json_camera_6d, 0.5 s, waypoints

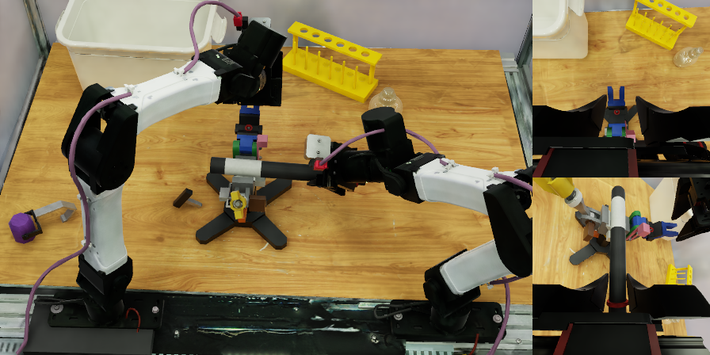R 88 -10 1393, -85 2 53, 8 -98 17, 32. L -21 -163 1441, 9 -19 98, 100 4 -9, 58. Camera 1199, 0 -64 -77
{"right": {"position": [0.088, -0.010, 1.393], "rotation": [-0.528, -0.189, -0.828, 0.083, -0.982, 0.171], "gripper": 0.032}, "left": {"position": [-0.021, -0.163, 1.441], "rotation": [0.019, -0.980, -0.197, 0.996, 0.036, -0.086], "gripper": 0.058}}

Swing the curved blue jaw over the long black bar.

{"right": {"position": [0.088, -0.010, 1.394], "rotation": [-0.529, -0.189, -0.828, 0.084, -0.982, 0.170], "gripper": 0.000}, "left": {"position": [-0.030, -0.154, 1.447], "rotation": [0.041, -0.985, -0.169, 0.997, 0.050, -0.050], "gripper": 0.059}}
